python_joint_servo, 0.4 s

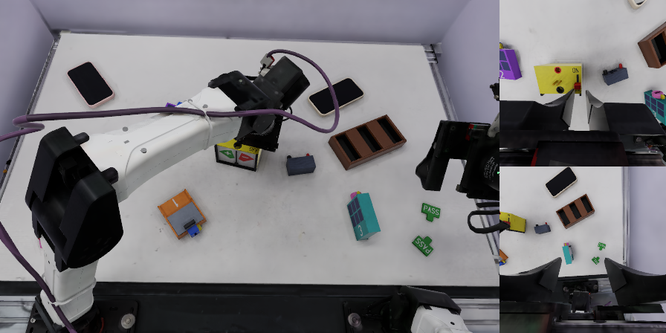R joints -9 52 68 -63 -3 -4, 217 -332 249, 69 -5 -72, -7 -100 1, 95. L joints -47 120 105 -49 -15 -30, 348 -32 108, 48 -13 -87, -24 -97 1, 27. Camera -2 8 698, 44 -3 -90, 0 -100 3
right.servo_j([-0.164, 0.903, 1.189, -1.094, -0.059, -0.070])
right.gripper.move(0.095)
left.servo_j([-0.826, 2.092, 1.826, -0.855, -0.263, -0.528])
left.gripper.move(0.027)

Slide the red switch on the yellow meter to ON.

left.servo_j([-0.813, 2.116, 1.825, -0.832, -0.260, -0.517])
left.gripper.move(0.026)
